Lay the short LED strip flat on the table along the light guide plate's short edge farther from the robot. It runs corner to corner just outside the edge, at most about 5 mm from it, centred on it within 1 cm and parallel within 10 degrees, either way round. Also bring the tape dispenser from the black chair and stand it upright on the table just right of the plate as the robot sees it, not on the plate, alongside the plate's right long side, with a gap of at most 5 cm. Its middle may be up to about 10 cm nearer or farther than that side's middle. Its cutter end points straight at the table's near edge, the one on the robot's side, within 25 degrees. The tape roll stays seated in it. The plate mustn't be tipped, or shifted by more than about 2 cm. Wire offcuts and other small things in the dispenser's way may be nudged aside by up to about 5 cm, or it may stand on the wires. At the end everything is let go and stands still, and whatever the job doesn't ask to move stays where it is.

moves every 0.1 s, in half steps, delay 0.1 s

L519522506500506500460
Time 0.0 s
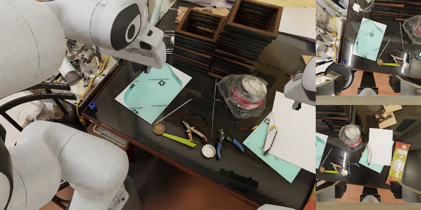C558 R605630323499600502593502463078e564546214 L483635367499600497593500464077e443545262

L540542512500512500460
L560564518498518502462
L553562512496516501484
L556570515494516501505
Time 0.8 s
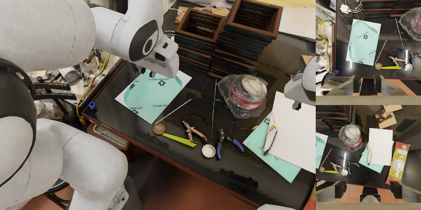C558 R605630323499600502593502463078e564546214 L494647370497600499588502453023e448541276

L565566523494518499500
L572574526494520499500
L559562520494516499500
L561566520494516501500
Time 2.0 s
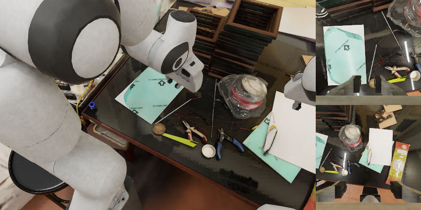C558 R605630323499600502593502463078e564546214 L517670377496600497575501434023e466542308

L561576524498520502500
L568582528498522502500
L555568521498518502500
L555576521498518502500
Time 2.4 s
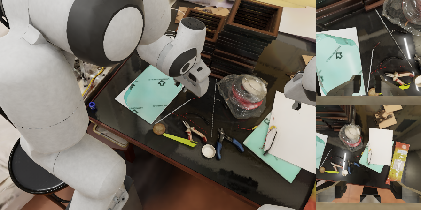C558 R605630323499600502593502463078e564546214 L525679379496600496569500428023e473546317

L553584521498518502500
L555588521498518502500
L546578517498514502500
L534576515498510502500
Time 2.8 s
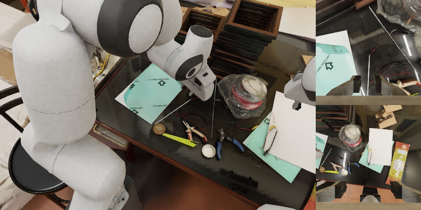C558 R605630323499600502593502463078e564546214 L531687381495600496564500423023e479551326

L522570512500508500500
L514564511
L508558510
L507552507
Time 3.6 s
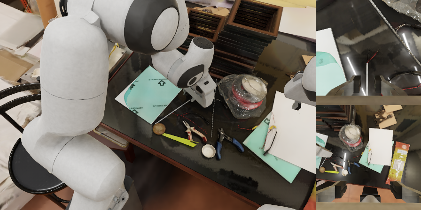C558 R605630323499600502593502463078e564546214 L534700382495600495561499421023e485559334

L507536505
L505532505
L505526505
L505522505
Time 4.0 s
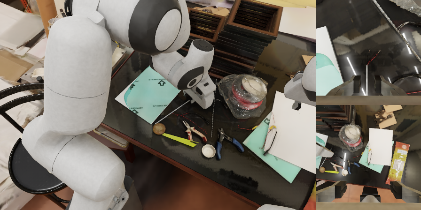C558 R605630323499600502593502463078e564546214 L535702382495600495561499421023e487560336

L505518505
L505516505
L504516503
L504512501
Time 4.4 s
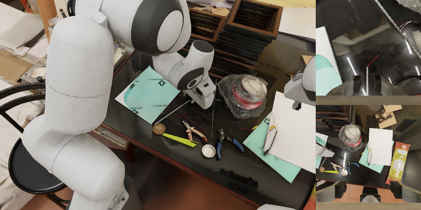C558 R605630323499600502593502463078e564546214 L535703383495600495560500420023e487561336

L502506500
hold
hold
L498496502
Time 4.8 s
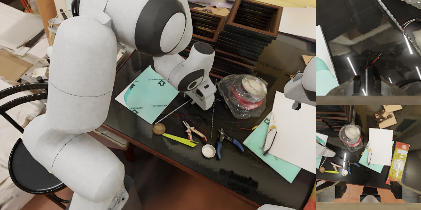C558 R605630323499600502593502463078e564546214 L535705383494600496561500420023e489562337

hold
hold
hold
hold
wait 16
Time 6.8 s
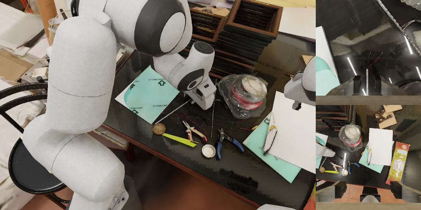C558 R605630323499600502593502463078e564546214 L535705383495600496561500420023e488562337

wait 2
L504504503
L505508507
L507510507
L509514508
L508518510
L508522510
L508526510
L508528510
L508530510
L510532510
L512532512
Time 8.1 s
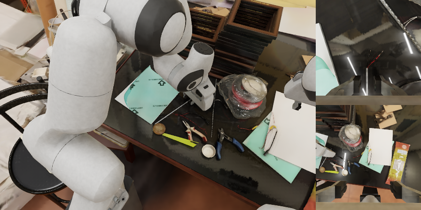C558 R605630323499600502593502463078e564546214 L535706382494600495561500420023e489563337

L511534514
L511534514
L511534514
L511534514
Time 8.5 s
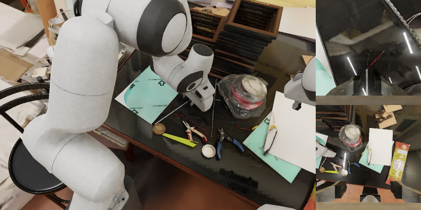C558 R605630323499600502593502463078e564546214 L535707382494600495560500420023e489564338

L512532512
L500500500500500500500
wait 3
L500502500
L500506500
L500506500500500500476
L500506500500500500476
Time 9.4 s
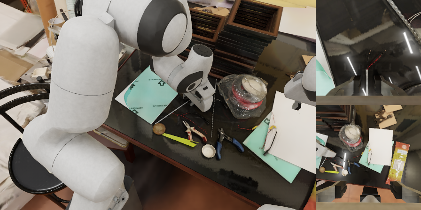C558 R605630323499600502593502463078e564546214 L534708382494600495560500420015e489564338

L500506498500500500492
L501508496
L500508498
L500508498
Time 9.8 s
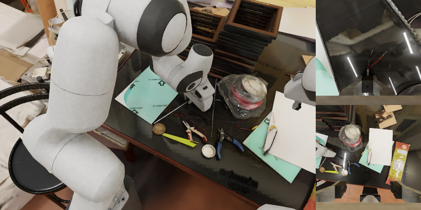C558 R605630323499600502593502463078e564546214 L534707382494600495561500420000e489564338

L502508498
L502508498
L502508498
L502508498
L502508498
L502506498
L502506498
L502506498
L502496498
L502486498
L502480498
L502472498
L500468498500500500524
L500466498500500500524
L500466498500500500518
L500468498
L500470500
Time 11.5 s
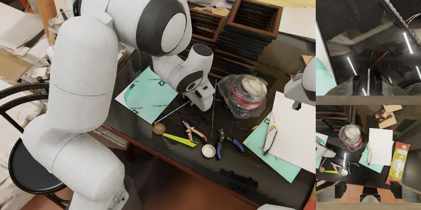C558 R605630323499600502593502463078e564546214 L534707382494600495560500420024e489563338

L500470500
L500472500
L498474500
L498480500
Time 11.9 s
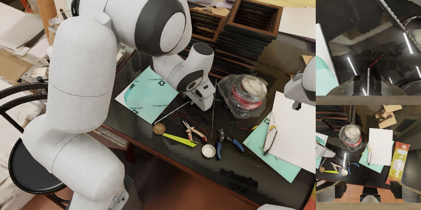C558 R605630323499600502593502463078e564546214 L535705382494600496560500420023e488562337

L498488500
hold
L498504500
L500506500
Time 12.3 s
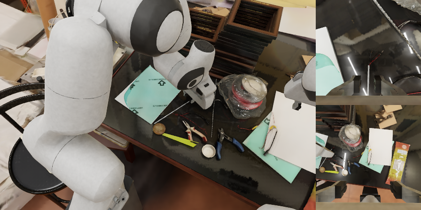C558 R605630323499600502593502463078e564546214 L535702382494600496560500420023e487560335

L500506502
L502506502
L502506502
L504506503
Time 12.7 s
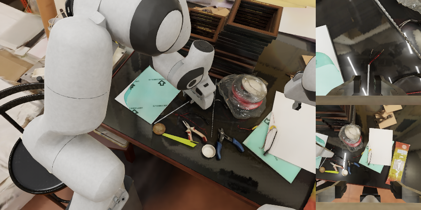C558 R605630323499600502593502463078e564546214 L534702382494600495561500421023e487560335

L504506503
L504506503
L504506503
L504506503
L504504503
L503502505
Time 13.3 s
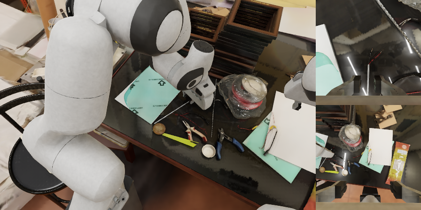C558 R605630323499600502593502463078e564546214 L534703382494600495560500420023e487561336

L503500505
L503500505
hold
hold
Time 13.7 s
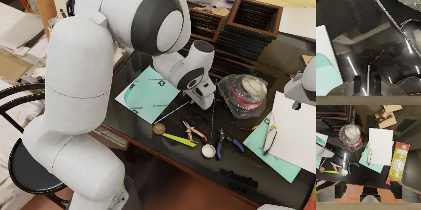C558 R605630323499600502593502463078e564546214 L534703382494600495560500420023e487561336

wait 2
L504504501
L507510503
L507512503
L509514504
L511516504
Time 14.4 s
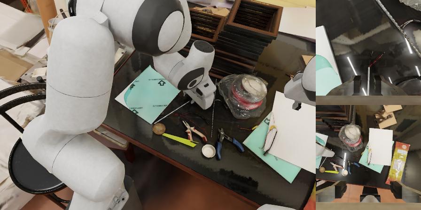C558 R605630323499600502593502463078e564546214 L535704383494600495561500420023e488562337

L511514504
L512514502
L510514502
L508514500
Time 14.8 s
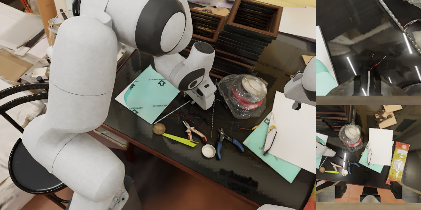C558 R605630323499600502593502463078e564546214 L536706383494600495561499420023e489563338

L506514499
L506514499
L506512499
L506512501
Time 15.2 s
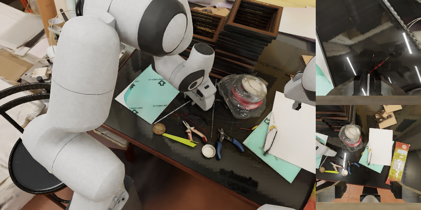C558 R605630323499600502593502463078e564546214 L536708383494600494561499420023e489565339

L500500500500500500500
hold
L500498500
hold
L500502500
L498506500
L498506500500500500477
L498506500500500500477
L501506496500500500492
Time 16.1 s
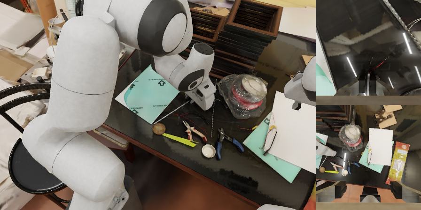C558 R605630323499600502593502463078e564546214 L536708384495600494561499421005e489565339

L501506496
L501506496
L501506496
L501506496
L501504496
L501504496
L501504496
L501504496
L501504496
L501504496
L501504496
L494460497
L488416500500498500497
L464410505500480500497
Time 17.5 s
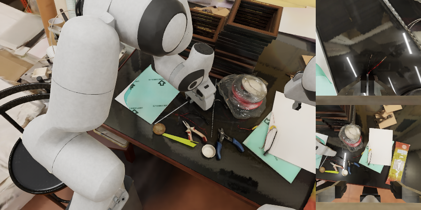C558 R605630323499600502593502463078e564546214 L536707384495600494561499421003e489564339

L439412510500466502497
L412430511499454504497
L398450509499446506497
L395462508499442506497
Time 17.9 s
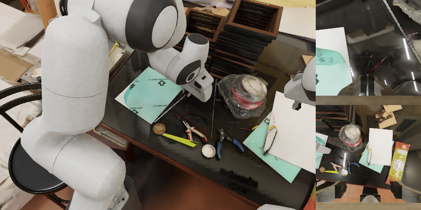C558 R605630323499600502593502463078e564546214 L531700387497600494572498431003e484559336

L397466506499442504497
L401466507499442504497
L402466509502442502497
L406464512502440502497
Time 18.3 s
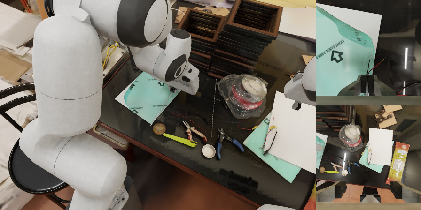C558 R605630323499600502593502463078e564546214 L516699390497600491589498454003e479557336

L408466513504440501497
L417466516504440501497
L423468520504442501497
L436470526502442500497
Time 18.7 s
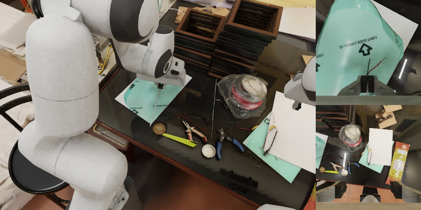C558 R605630323499600502593502463078e564546214 L503698394499600491598499481003e475555336

L445472532502442500497
L457472545502440502497
L467474557502440502497
L482478570500440502497
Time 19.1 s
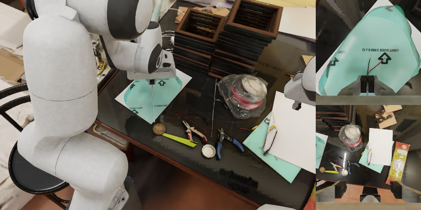C558 R605630323499600502593502463078e564546214 L495696400501600493600499510003e473555336

L491484578498442502497
L503492588496442501497
L510496594496442501497
L515500599496440501497
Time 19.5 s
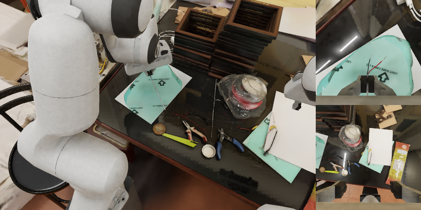C558 R605630323499600502593502463078e564546214 L493695411503600495593499537003e473557339

L519500602496440501497
L521500602496442501497
L525498603496442501497
L531498600495448503497
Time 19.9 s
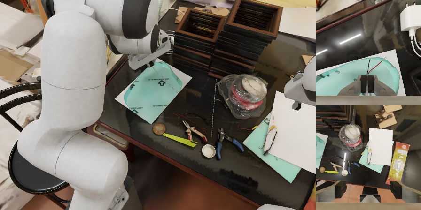C558 R605630323499600502593502463078e564546214 L494696425506600496578498562003e476564346

L538498597495456503497
L533496572495470503497
L537504560496480501497
L536508548498488502497
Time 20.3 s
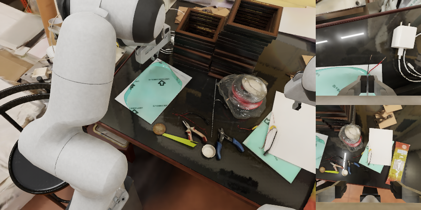C558 R605630323499600502593502463078e564546214 L499698437506600497565499576003e479571351

L536508544498492502497
L532504537497494504497
L526504525496496501497
L517504518
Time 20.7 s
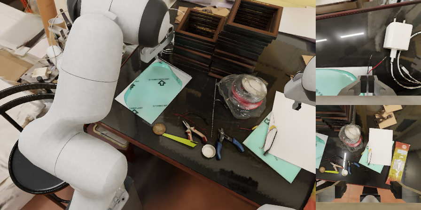C558 R605630323499600502593502463078e564546214 L503701442506600497563499578003e481576354

L510502512
L509500508
L509498508
L509498506
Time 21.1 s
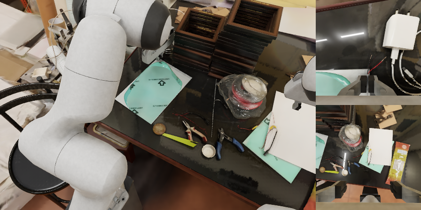C558 R605630323499600502593502463078e564546214 L504705443506600496563500578003e482580356

L511498508
L511492508
L511488508
L509488508
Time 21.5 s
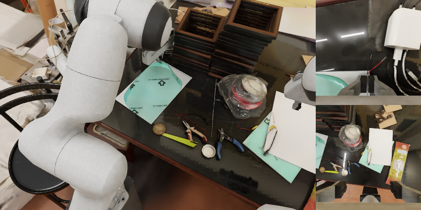C558 R605630323499600502593502463078e564546214 L504707443506600495563500578003e483581357

L509488506
L509488506
L507488505
L506488503
L502490500
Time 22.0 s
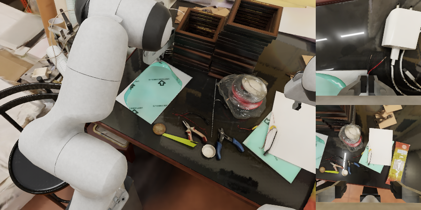C558 R605630323499600502593502463078e564546214 L505706444506600496562500578003e483581357

L500492500
L496494497
L496496497
L496496497
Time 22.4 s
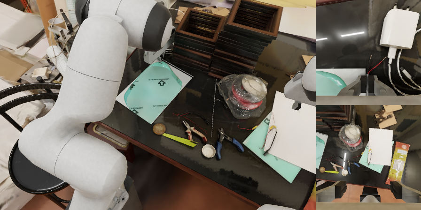C558 R605630323499600502593502463078e564546214 L505706444506600495562500579003e483581357

L496496497
L496496497
L498496498
L498496498
L498496498
L498496498
L498496498
L500496498
L499498496
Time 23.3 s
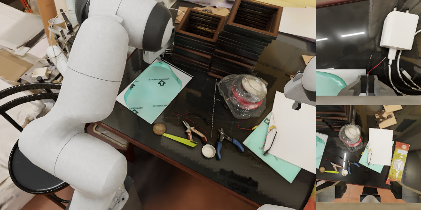C558 R605630323499600502593502463078e564546214 L505705444506600495562500579003e483581357

hold
hold
hold
hold
hold
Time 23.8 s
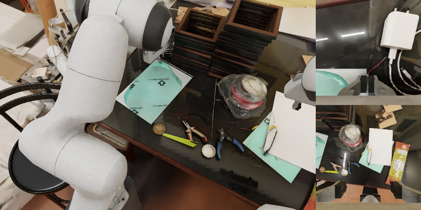C558 R605630323499600502593502463078e564546214 L505705444506600495562500579003e483581357

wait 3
L501504504
L501506506
L500508508
L502510513
L502510513
L502510513
L502510513
L502510513
L502510513
L500510510
L500510508
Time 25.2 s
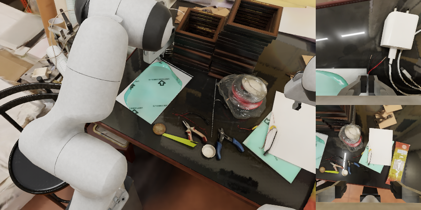C558 R605630323499600502593502463078e564546214 L505705444506600495562500579003e483581357

L499508506
L499504506
L497500504
hold
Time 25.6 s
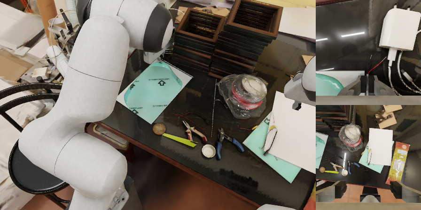C558 R605630323499600502593502463078e564546214 L505707445506600495562500579003e483582357

hold
hold
hold
L501498496
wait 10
L499498496500498500497
L497496493
L497496493
L497496493
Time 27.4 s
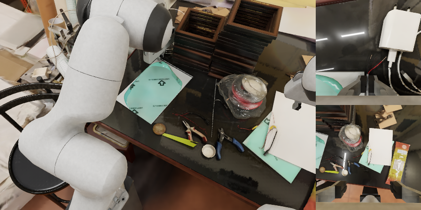C558 R605630323499600502593502463078e564546214 L505707445506600495562500579003e483583358

L499496496
L498496498
L500496498
L500496498
L500496498
hold
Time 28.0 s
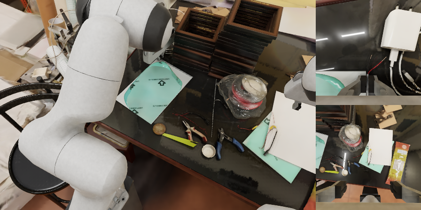C558 R605630323499600502593502463078e564546214 L505707445506600495562501579003e483582357

hold
hold
hold
hold
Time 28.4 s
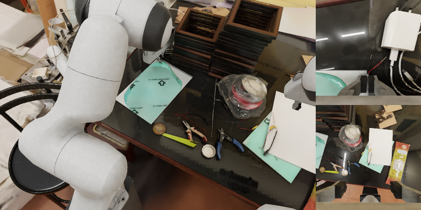C558 R605630323499600502593502463078e564546214 L505706444506600495562500579003e483582357

L501502504
L503504505
L501504504
L501504504
L501504504
L501504504
L501504504
L501504504
L501504504
L501504504
L501504504
L501504504
L501504504
L501504504
L501504504
L501502504
hold
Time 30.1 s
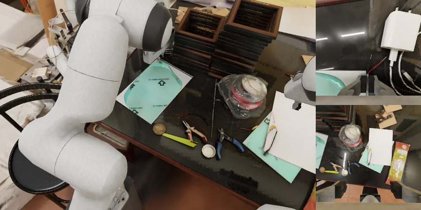C558 R605630323499600502593502463078e564546214 L505706445506600495561500579003e483582357

hold
hold
hold
hold
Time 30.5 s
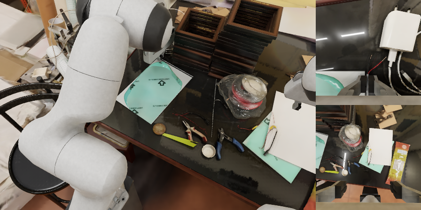C558 R605630323499600502593502463078e564546214 L505706445506600496561500579003e483582357

hold
L498500498500500502514
L498500498500500502510
L498500498500500502509
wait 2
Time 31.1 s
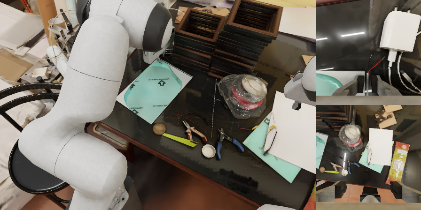C558 R605630323499600502593502463078e564546214 L505706445506600496561500579012e483582357

hold
hold
hold
hold
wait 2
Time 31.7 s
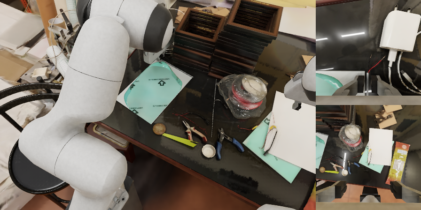C558 R605630323499600502593502463078e564546214 L505707445505600496561500579012e483582357

hold
L492452498
L484404499
L467394479
L452396454
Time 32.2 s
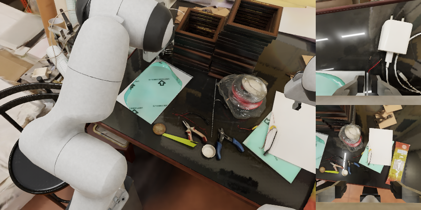C558 R605630323499600502593502463078e564546214 L504702446505600496561500579012e483580356

L439414429
L447442426
L446456420496504497540
L442462419497504495540
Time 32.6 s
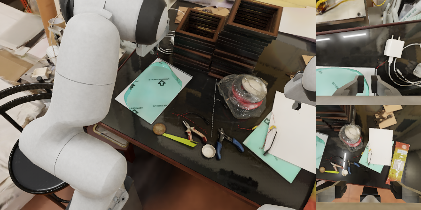C558 R605630323499600502593502463078e564546214 L497692441504600496559501581019e479570350

L435464416499506496540
L444466430501506494529
L441468427501504494516
L440468423502504492500
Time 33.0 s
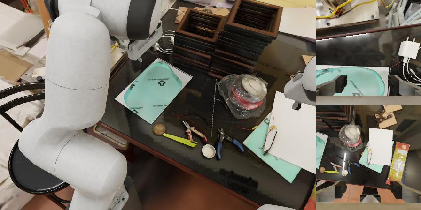C558 R605630323499600502593502463078e564546214 L488689432505600493559503580075e476563345

L433470418502504492500
L444474430503504493500
L445472428503504493500
L444472424503504493500
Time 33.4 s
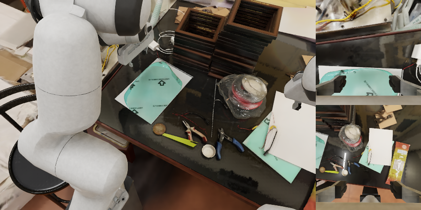C558 R605630323499600502593502463078e564546214 L479687424506600492559503581077e471558340

L438472419502504492500
L448476431503504493500
L447474428503504493500
L445474426503504493500
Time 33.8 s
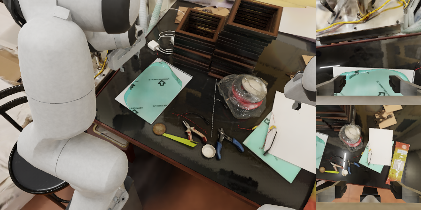C558 R605630323499600502593502463078e564546214 L471685415507599491559504581077e467553335

L438474419503504493500
L450476431503504493500
L446476430503504493500
L442478430503504493500
